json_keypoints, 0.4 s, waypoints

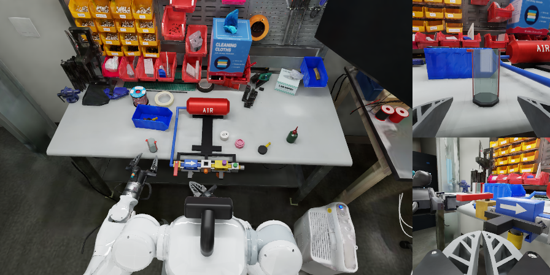R 309 83 21, 69 72 1, 72 -69 0, 0. L 443 302 20, 98 -18 0, -18 -98 -1, 70. Camera -143 2 1061, 56 2 -83, 5 -100 1
{"right": {"points": [226.0, -3.7, 20.8, 301.6, 90.0, 21.5, 316.0, 76.2, 21.5]}, "left": {"points": [325.2, 323.1, 19.7, 435.3, 257.6, 20.0, 451.3, 346.0, 20.5]}}

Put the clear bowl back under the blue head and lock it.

{"right": {"points": [231.8, -4.6, 20.5, 307.4, 89.1, 21.4, 321.9, 75.3, 21.4]}, "left": {"points": [343.0, 318.5, 19.3, 453.0, 252.8, 19.9, 469.1, 341.2, 20.1]}}
